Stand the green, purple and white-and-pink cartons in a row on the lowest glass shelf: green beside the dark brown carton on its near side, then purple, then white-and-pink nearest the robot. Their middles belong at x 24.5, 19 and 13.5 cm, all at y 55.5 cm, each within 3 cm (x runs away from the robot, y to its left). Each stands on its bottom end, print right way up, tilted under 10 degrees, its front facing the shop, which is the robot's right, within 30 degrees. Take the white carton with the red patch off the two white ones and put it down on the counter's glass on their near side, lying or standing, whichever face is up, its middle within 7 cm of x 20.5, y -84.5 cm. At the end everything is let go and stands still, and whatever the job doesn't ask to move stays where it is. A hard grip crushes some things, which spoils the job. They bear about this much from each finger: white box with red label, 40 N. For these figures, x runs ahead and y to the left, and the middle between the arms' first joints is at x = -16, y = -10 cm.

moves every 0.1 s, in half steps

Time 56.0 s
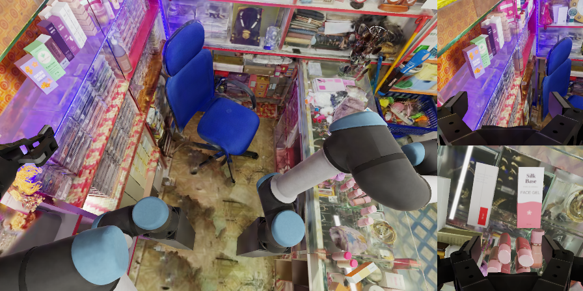C563 R702734335500600500524500403065 L406594307481544588598512516085

R565586445500506500500
R540564466
R524544476
R509518490
R506508495
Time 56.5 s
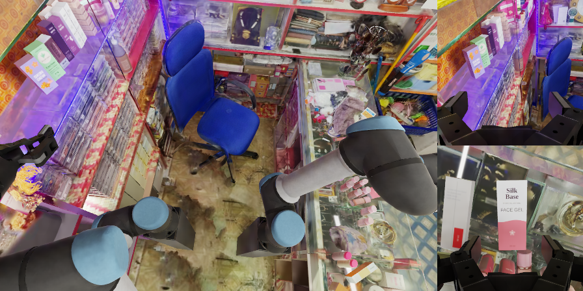C563 R709746329500600500523500403065 L406594307481544588598512516085

hold
hold
R507508498
R513516500
R520540502
R527560502
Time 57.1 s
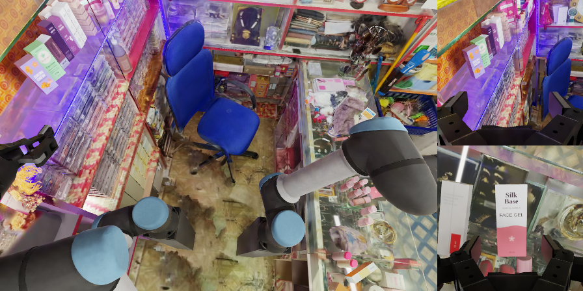C563 R711751329499600500522500403065 L406594307481544588598512516085

R522584503
R516596501
R508588500
R502576499
R500554500
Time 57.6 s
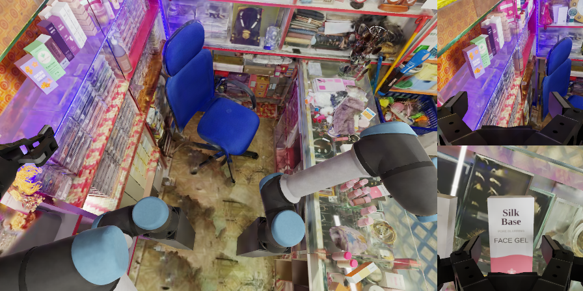C563 R714769329500600500522500403065 L406594307481544588598512516085

R500544500
R500528500
R498520499
R498508499
R500504500
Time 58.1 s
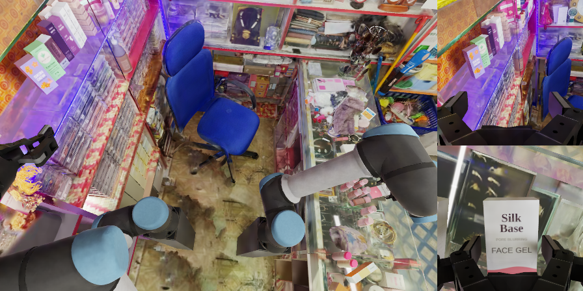C563 R713775329500600500522500403065 L406594307481544588598512516085

R500500500500500500462
R500498500500500500462
R500496500500500500463
R500494500500500500478
R500478500500500500484
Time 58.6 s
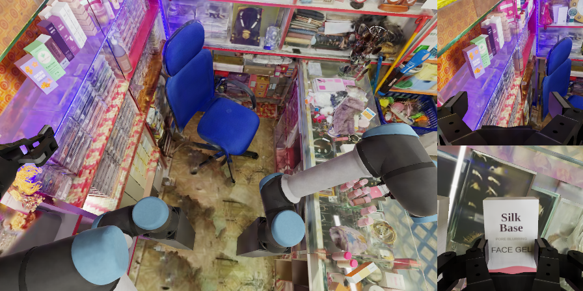C563 R713774329500600500522500403043 L406594307481544588598512516085

R500464500500500500484
R502426499500500500484
R504400499
R504378499
R504378501
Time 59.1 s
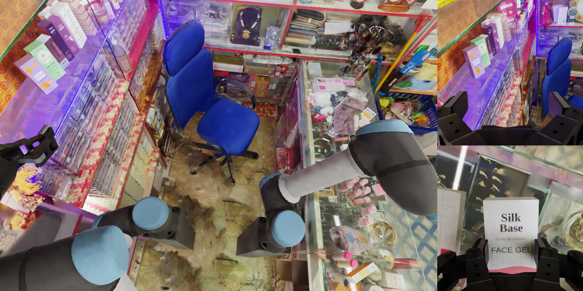C563 R713756329499600500523500403043 L406594307481544588598512516085

R504406501
R504434501
R502468499
R502480499
R504490501
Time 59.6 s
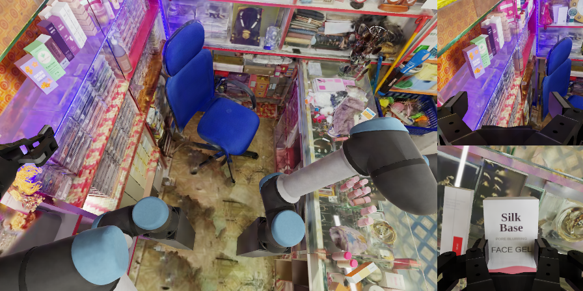C563 R713746329499600500523500403043 L406594307481544588598512516085

R502490501
R502492501
R502494501
R502498501
hold
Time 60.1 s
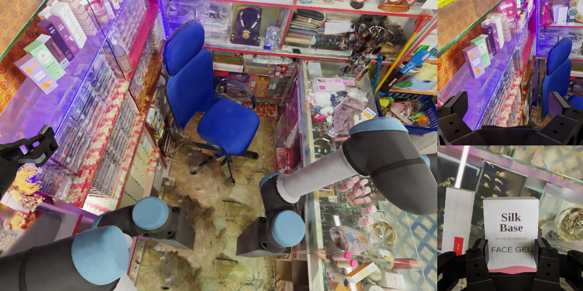C563 R713745329499600500522500403043 L406594307481544588598512516085

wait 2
R495488503
R491476508
R473448525501498498490
R459430538
R432410557500492500490
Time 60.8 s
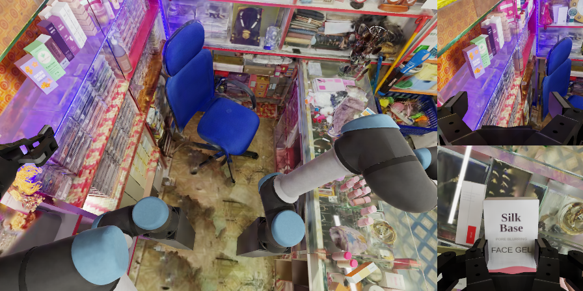C563 R708735334500600500524500403044 L406594307481544588598512516085

R417406565500490500490
R401408572500484500490
R395414570500482500490
R387420568500476500490
R384422565500474500490
